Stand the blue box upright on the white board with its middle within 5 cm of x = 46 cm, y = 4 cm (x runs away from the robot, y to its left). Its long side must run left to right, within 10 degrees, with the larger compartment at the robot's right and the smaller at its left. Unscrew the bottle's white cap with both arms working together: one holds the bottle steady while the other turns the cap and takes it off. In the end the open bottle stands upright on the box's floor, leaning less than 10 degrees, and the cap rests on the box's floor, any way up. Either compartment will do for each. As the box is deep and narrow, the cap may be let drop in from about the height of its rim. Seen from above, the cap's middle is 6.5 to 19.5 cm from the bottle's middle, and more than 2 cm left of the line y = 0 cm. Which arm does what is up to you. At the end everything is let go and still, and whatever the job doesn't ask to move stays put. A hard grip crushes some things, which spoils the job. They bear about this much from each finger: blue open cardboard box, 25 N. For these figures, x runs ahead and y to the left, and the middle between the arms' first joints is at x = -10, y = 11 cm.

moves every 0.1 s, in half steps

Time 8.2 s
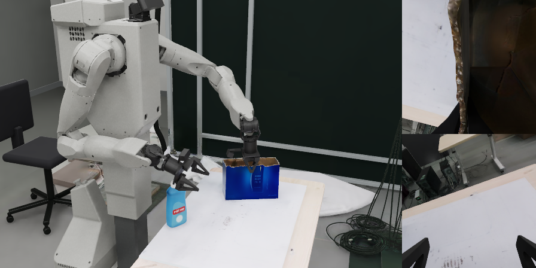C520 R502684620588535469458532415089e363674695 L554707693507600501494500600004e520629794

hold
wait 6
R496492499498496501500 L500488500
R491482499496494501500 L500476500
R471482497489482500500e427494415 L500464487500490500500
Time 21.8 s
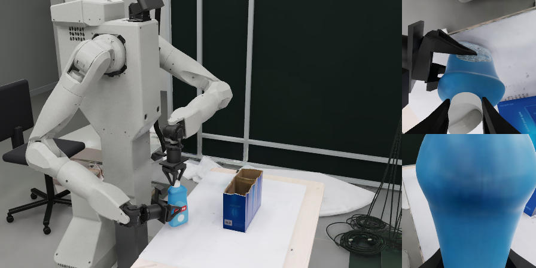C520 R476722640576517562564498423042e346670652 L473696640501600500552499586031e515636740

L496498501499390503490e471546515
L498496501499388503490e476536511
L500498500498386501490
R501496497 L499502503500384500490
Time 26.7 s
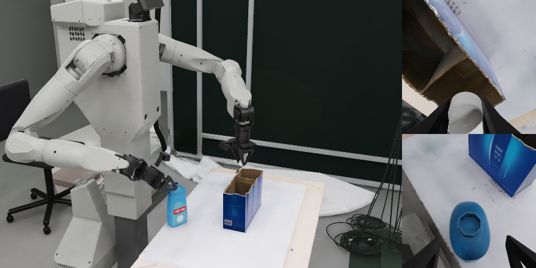C520 R471695637566560545556500417065e331658643 L542687670500600501449499586031e529619776

R502478506491504512493 L536516511
R501482504494502508500 L527514510
R503486503494502506500e506506500 L520510508
R503488501496502506500e508506504 L515508505
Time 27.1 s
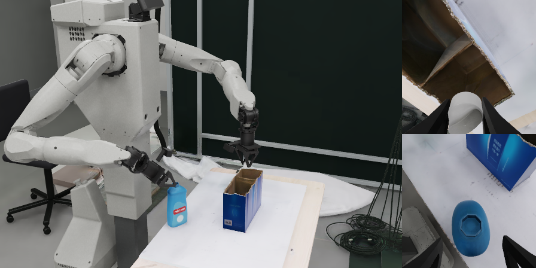C520 R470693637563567540554499416061e331658642 L547690671500600501450499586031e529619777

R505488502497502503494 L510510505
R506490504497502503494 L505512502
R504492505496502506500 L502514499
R506490504496502506500 L502514499
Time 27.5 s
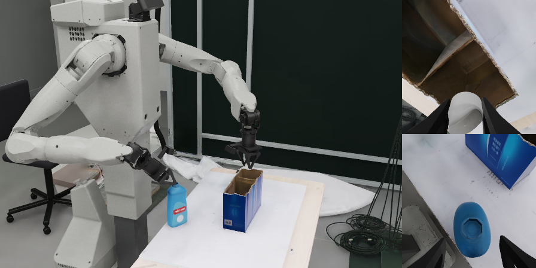C520 R471691638561570538553500415055e332659642 L548692672500600500449500586031e528620777

R504490501 L501512497
R504494501 L499508498
R502498499
hold
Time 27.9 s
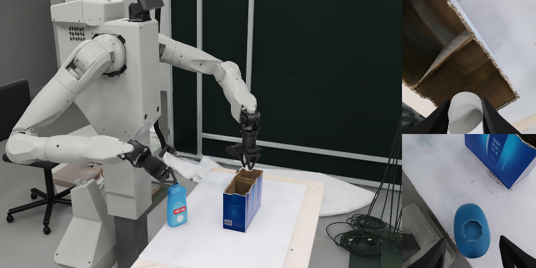C520 R471690638561570537553500415055e333659641 L548693672500600500449499586031e528621777

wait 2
R508504504 L502508499
R516508509 L503516501
R519514512500502500491 L501524504
R517518507500502500491 L499528504
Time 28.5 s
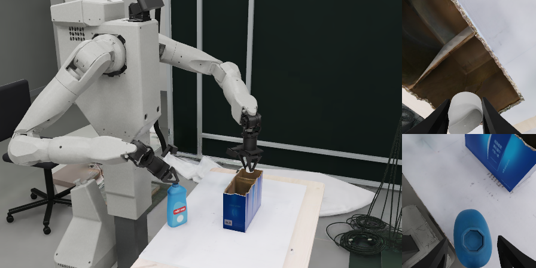C520 R474692640560571537553499415048e334660640 L549696673500600500448500586031e528622777

R512518504 L499524503
R510514505 L498520501
R508512504 L499516498e491518499
R506512504 L499514498e490520497
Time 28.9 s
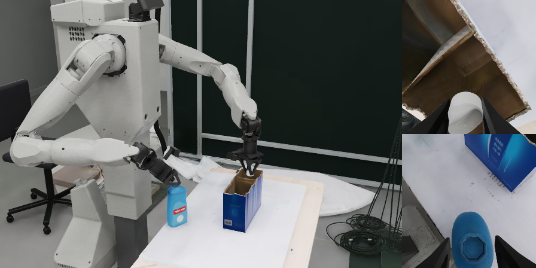C520 R475695641560571537553500415046e336661641 L550700673501600500449500586031e527624777

R503512501 L496518499
R502512499 L496516499
R502506499500502500491 L497508499500500500515
R501504502500502500491 L499500498500500500515
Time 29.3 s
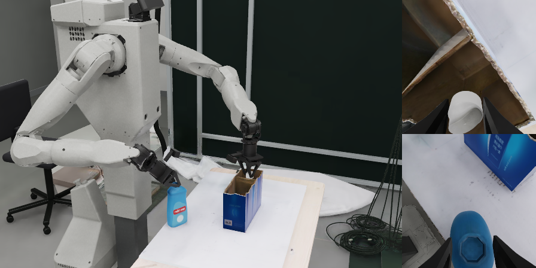C520 R475696640560571536552499415039e336662641 L549703674500600501448499586038e526626777

R501500502500502500482 L499498498500500500512
R501500502500500500482
R501502502500500500482
R501502502502500499484
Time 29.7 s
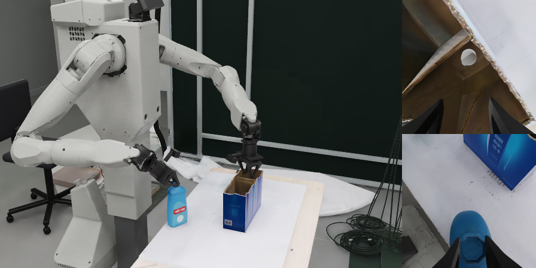C520 R476696640560571536552499415025e336662641 L549703674500600501448499586044e526626777

R501500502502500499491
R501500502500500500491
R500500500500500500491
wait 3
R500484500 L500480500
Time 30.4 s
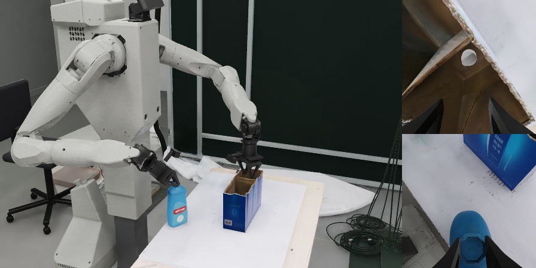C520 R476696641560571536552499415025e336662641 L549703674500600501449499586044e526625777

R500468500 L500460500
R506440500 L506422506498498501500
R513418500499496498490 L516394509496494501500
R525414498499492496490 L533410533494488506500
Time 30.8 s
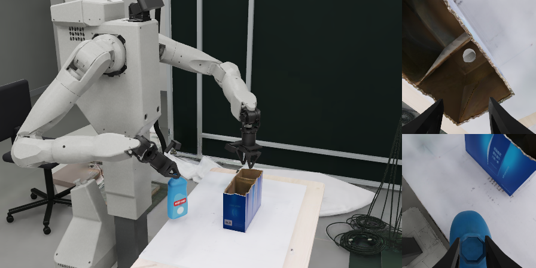C520 R477686642560571538553501415025e338662638 L548688673498600498448500585044e528621779

R530420496497490497490 L546442552491482510500
R528432496497492499490 L542472564492482513500
R529430498497490499490 L535490568493482515500
R532426499499488498490 L535494562490482514500
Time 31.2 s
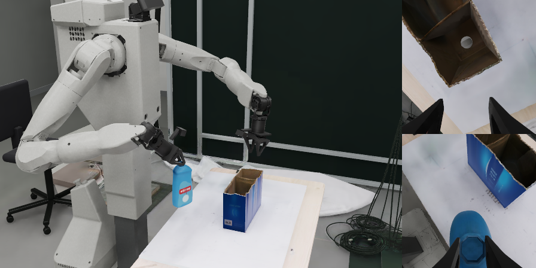C520 R482673642557571541558501418025e346663628 L556681683489599491438500579044e527618790

R535422496497488499490 L539494561490480514500
R524450496497494497490 L527498541494488508500
R523452498497492497490e544502463 L520502533498492505500
R525446504500490500490 L515498524495492504500
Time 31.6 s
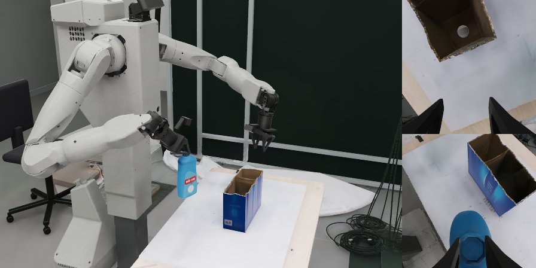C520 R486663643555571545563501422025e356664619 L562680691485598486431499573044e525618797

R539428501499490498490 L515498524494492506500
R531448491497494497490 L513498519497494503500
R536460494497492499490 L509500514
R545462501501490502490 L503502508
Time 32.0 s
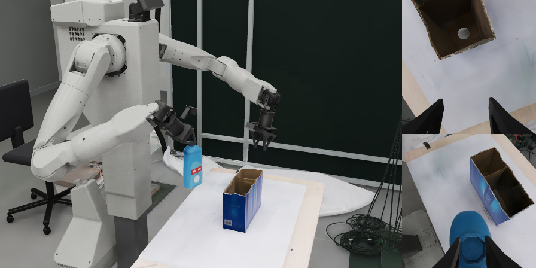C520 R492654642552571548568500427025e368664612 L562679692483597483430500571044e525618799

R563450499498490501490e642564560
R584448502501490497490e646546535 Le503488503
R596452508503488497490e642514492 Le503488503
R603462504501486497490e629488458 L503498503
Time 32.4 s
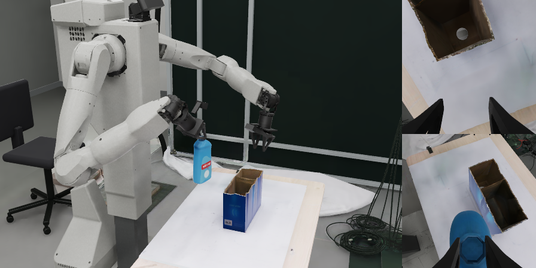C520 R503648644549571551572500431025e387670616 L562680692482597483430499571044e525618799

R606472498499486498490e618476449 L504494501
R605482497499486498490e610470450
R604488495497486499490e603468457
R573490489497492499490e568474465
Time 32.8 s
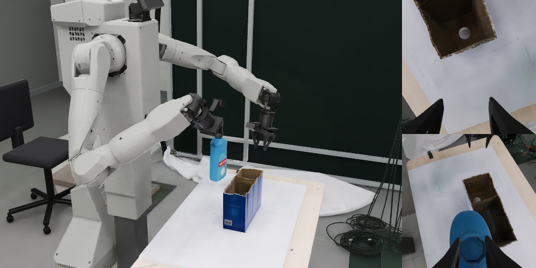C520 R519647645544571555578501437025e403667610 L563679692483597483430500571044e525617799

R565490492497494499490e560474472
R556494495497492499490
R553498494499494498490
R545494495499496498490
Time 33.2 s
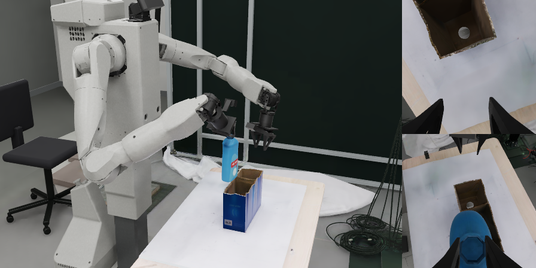C520 R529647644542571556581500441025e413663607 L563679692483597483430500571044e525617799

R534496501502496499490e530480483
R522496501e515480478
R515498495
R517496488497500499490
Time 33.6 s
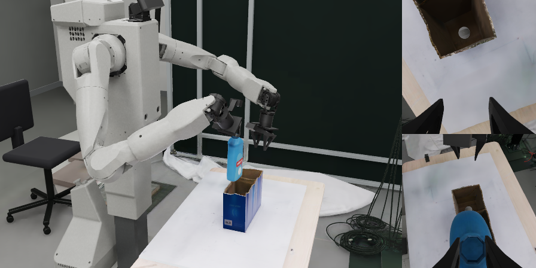C520 R533647645541571558582500442025e417661605 L563679692483597483430500571044e525617799

R517496494
R516496497500496500490
R516500497e512484485
R518498498e513484483
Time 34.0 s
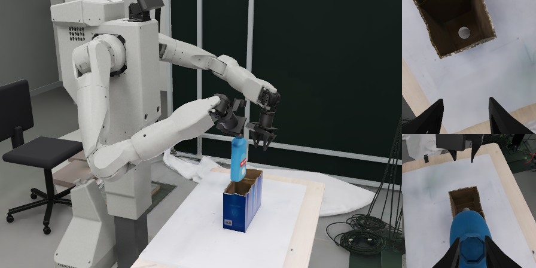C520 R537647646539571559583501444025e420660604 L563679692483597483430500571044e525617799

R513496495
R506496492
R503496490
R500498494
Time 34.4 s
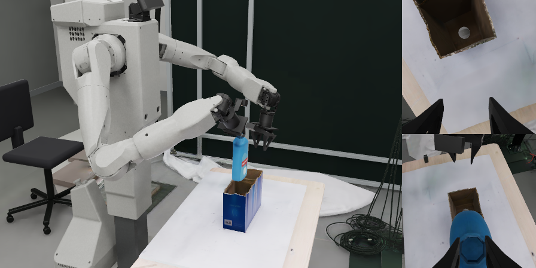C520 R538647646539571559583500444025e421659603 L563679692483597483430500571044e525617799

R500498494
R500498494
R501498496
R501498496
hold
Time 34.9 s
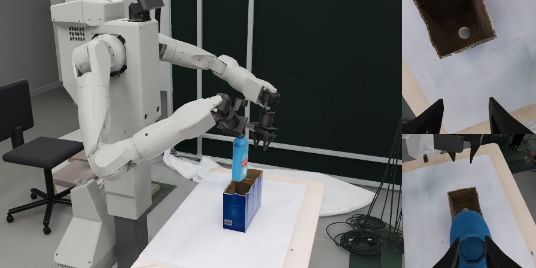C520 R538647645539571559583500444025e421659603 L563679692483597483430500571044e525617799

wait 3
R503514501
R504528501
R503556501500502500490
R499578504
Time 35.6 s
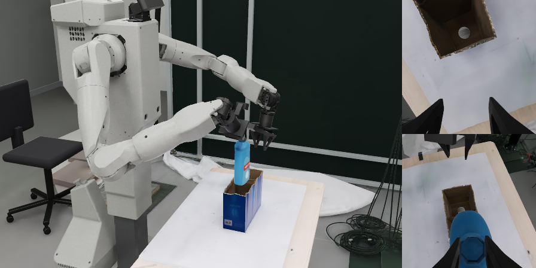C520 R539652644541571558582498444025e420660604 L563679692483597483430500571044e525617799

R495574510
R496574508
R496576508
R499570509
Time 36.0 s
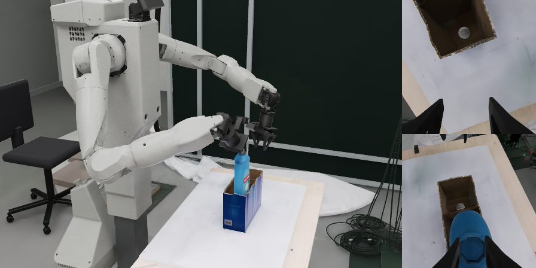C520 R539665643541571558582498443025e415664608 L563679692483597483430500571044e525617799

R494576508
R496578508
R496574508
R495572510
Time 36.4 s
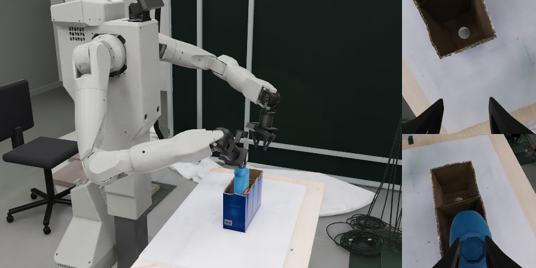C520 R539679643541571558582499443025e412667612 L563679692483597483430500571044e525617799

R495562510
R497554510
R497544510
R497534510
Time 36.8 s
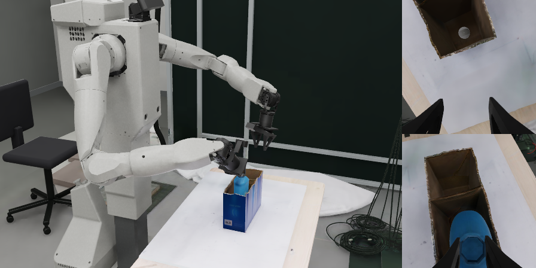C520 R539687643541571558582499443025e411669614 L563679692483597483430500571044e525617799

R497528510
R498524507
R497524510
R497524510
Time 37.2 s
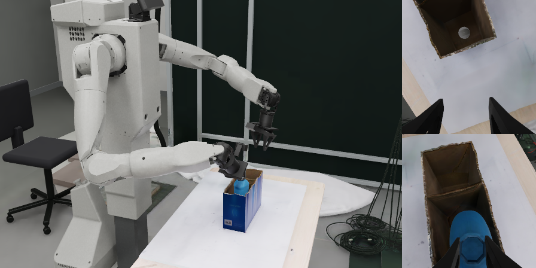C520 R539691643541571558582499443025e410669615 L563679692483597483430500571044e525617799

R497522510
R497520510
R497518510
R497514510
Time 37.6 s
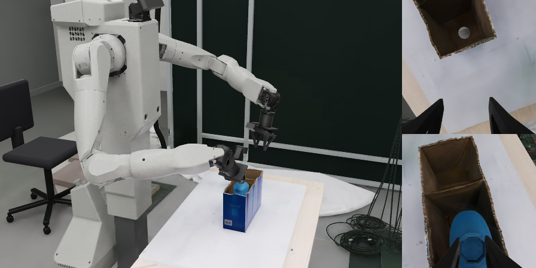C520 R539693643541571558582499443025e410670616 L563679692483597483430500571044e525617799

R497510510
R497506510
R497506510
R498504507
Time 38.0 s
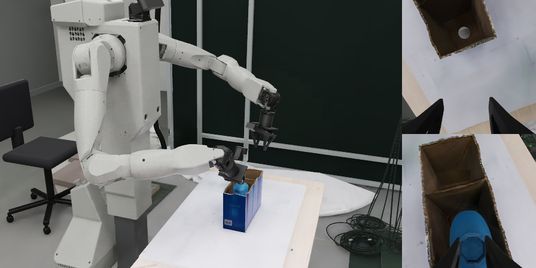C520 R539694644540571558582500443025e410670616 L563679692483597483430500571044e525617799

R499502503
hold
hold
hold
R500500500500500500520
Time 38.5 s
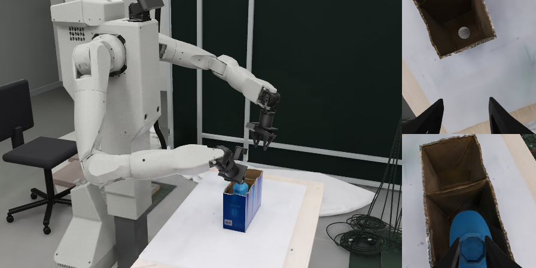C520 R539695644540571558582500443027e410670617 L563679692483597483430500571044e525617799

R500500500500500500520
R500500500500500500514
hold
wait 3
R492482488
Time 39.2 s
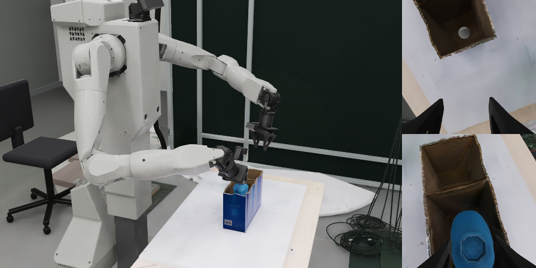C520 R539694644540571558582499443043e409670616 L563679692483597483430500571044e525617799

R484464478
R472434457498500501505
R463412437498502501505
R468420439497502499505
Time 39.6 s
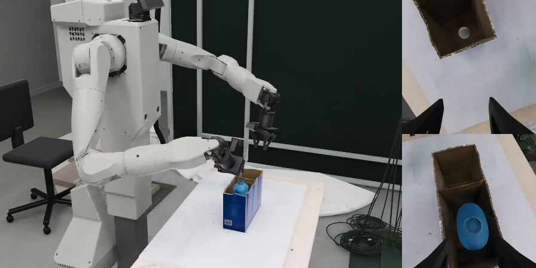C520 R534681637541570558582499443047e407667611 L563679692483597483430500571044e525617799

R474444456
R483478483
R491496499
R496502501
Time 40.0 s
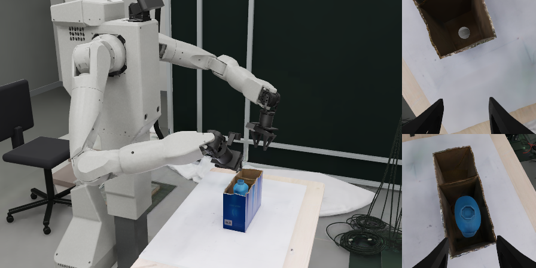C520 R532676632542571557582498443049e405665606 L563679692483597483430500571044e525617799

R496502501
hold
hold
hold
hold
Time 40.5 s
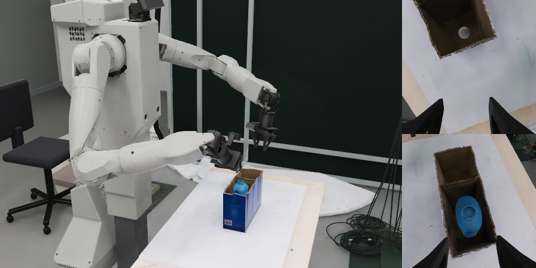C520 R532676633541571557582498443049e404665607 L563679692483597483430500571044e525617799

hold
hold
hold
hold
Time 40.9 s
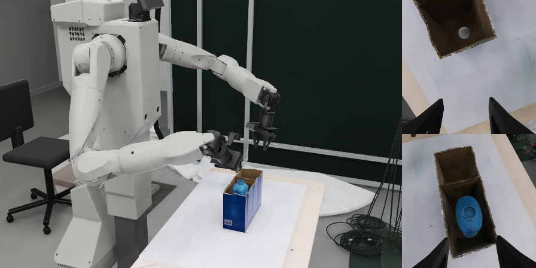C520 R532676633541571557582498443049e404665607 L563679692483597483430500571044e525617799

hold
hold
hold
hold
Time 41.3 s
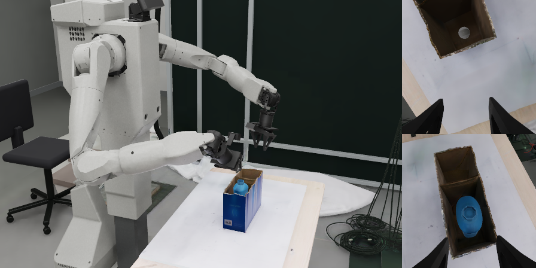C520 R532676633541571557582498443049e404665606 L563679692483597483430500571044e525617799

done
